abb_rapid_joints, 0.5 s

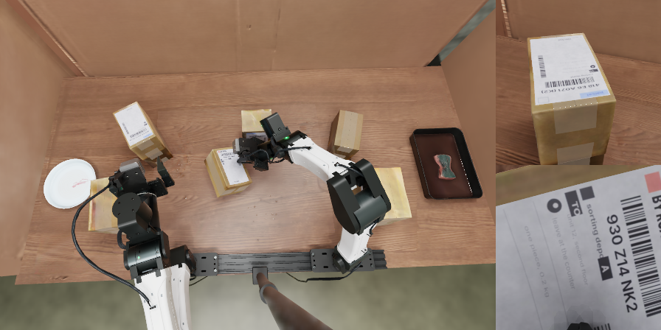R joints 29 113 73 -24 -46 -54, 326 67 91, -5 77 -64, 100 5 -1, 0. L joints 15 29 32 -19 -2 -1, 257 324 271, 92 27 -27, 28 -96 0, 94. Camera 34 43 908, 32 0 -95, -3 -100 -1
T_ROB_R: MoveAbsJ [29.3,113.3,72.7,-24.4,-45.8,-54.1], vmax, fine, tool0;
T_ROB_R: g_MoveTo 0.0;
T_ROB_L: MoveAbsJ [15.3,29.3,32.2,-18.7,-2.0,-0.6], vmax, fine, tool0;
T_ROB_L: g_MoveTo 93.6;

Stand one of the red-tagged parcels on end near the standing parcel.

T_ROB_R: MoveAbsJ [25.4,113.4,72.3,-29.8,-41.5,-59.1], vmax, fine, tool0;
